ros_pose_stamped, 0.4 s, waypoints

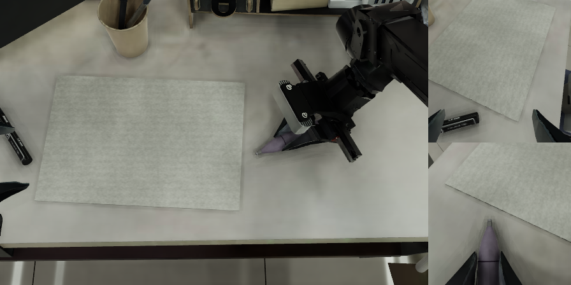R 383 -92 18, -30 67 -68, 91 41 1, 21. L 336 291 72, 26 -72 -64, -94 -35 2, 87. Camera 6 -5 853, 41 2 -91, 0 -100 -2
right_pose: {position: {x: 0.3831, y: -0.0916, z: 0.0178}, orientation: {x: -0.494, y: -0.771, z: -0.222, w: 0.336}}
right_gripper: {position: 0.0207}
left_pose: {position: {x: 0.3355, y: 0.2907, z: 0.0719}, orientation: {x: 0.746, y: -0.513, z: 0.345, w: 0.248}}
left_gripper: {position: 0.0868}

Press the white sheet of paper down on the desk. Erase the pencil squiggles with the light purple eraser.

right_pose: {position: {x: 0.3784, y: -0.0912, z: 0.0201}, orientation: {x: -0.497, y: -0.764, z: -0.215, w: 0.351}}
right_gripper: {position: 0.0000}
left_pose: {position: {x: 0.3355, y: 0.2906, z: 0.0719}, orientation: {x: 0.746, y: -0.513, z: 0.345, w: 0.248}}
left_gripper: {position: 0.0874}
